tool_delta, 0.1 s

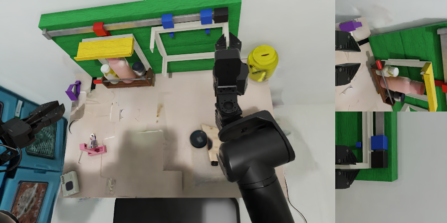R 49 557 390, 4 28 96, 100 0 -4, 8. L -518 649 270, 38 56 74, 89 -1 -46, 23. Camera 829, -20 93 32, 98 21 0

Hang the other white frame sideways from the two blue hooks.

R496499503500500500492 L500500500500500500501
